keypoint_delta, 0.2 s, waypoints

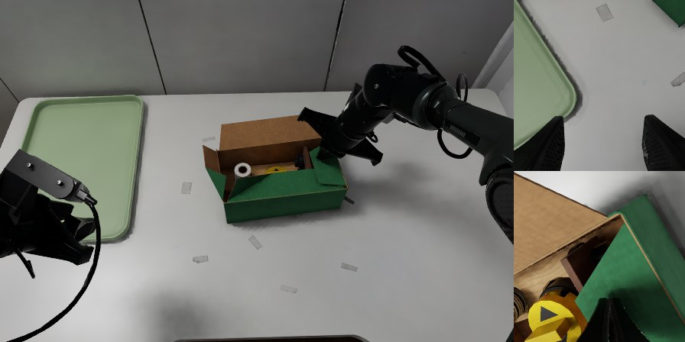R 127 593 412, -30 94 16, 86 34 -38, 0. L -255 487 224, 28 82 50, 87 0 -49, 42. Camera 698, 0 85 53, 100 0 0

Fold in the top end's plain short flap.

R498488496497498497496499497 L500500500496500502504500498
